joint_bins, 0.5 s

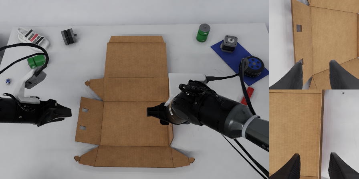R joints 44 93 -60 -11 47 50, 264 -83 99, 28 6 -96, 1 -100 -6, 28. L joints 16 85 -40 -57 61 44, 266 210 108, 25 -67 -70, -1 -73 69, 27. Camera 5 1 706, 49 2 -87, 1 -100 -2

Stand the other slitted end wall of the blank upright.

129 132 125 128 130 129 77 132 132 128 128 131 132 79
